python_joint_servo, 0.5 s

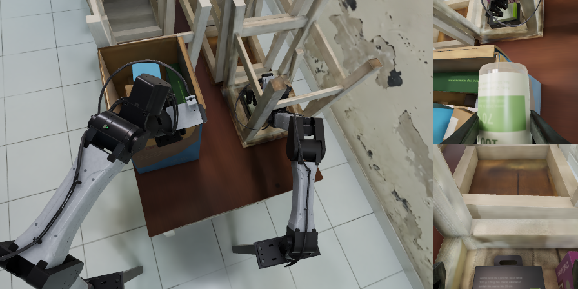R joints -11 158 102 31 -18 -8, 658 -391 144, 90 13 -41, 14 -99 -1, 97. L joints -38 108 117 -58 9 43, 369 -21 487, 41 -53 -74, -91 -19 -37, 35. Camera 61 13 1082, 35 -17 -92, -19 -97 11
right.servo_j([-0.198, 2.765, 1.774, 0.538, -0.309, -0.139])
right.gripper.move(0.097)
left.servo_j([-0.671, 1.891, 2.043, -1.005, 0.156, 0.757])
left.gripper.move(0.035)

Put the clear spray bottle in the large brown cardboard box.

right.gripper.move(0.098)
left.servo_j([-0.523, 2.097, 2.327, -1.087, 0.270, 0.997])
left.gripper.move(0.030)
